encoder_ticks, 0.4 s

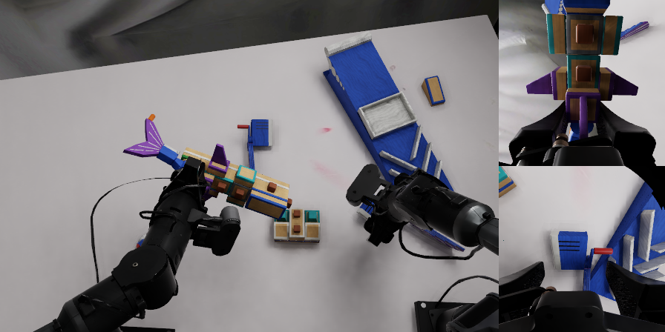R joints 26 80 -33 -16 35 -9, 228 -218 65, 24 -3 -97, 71 -68 19, 80. L joints -50 65 -40 65 41 24, 266 129 251, 85 -19 -50, -39 42 -82, 31. Camera -4 -1 843, 42 6 -91, -8 -99 -10
2347,2953,1677,1871,2449,1951,80,1484,2788,1597,2789,2516,2321,31

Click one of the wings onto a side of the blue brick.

2347,2953,1677,1871,2449,1951,80,1509,2747,1667,2971,2448,2398,0
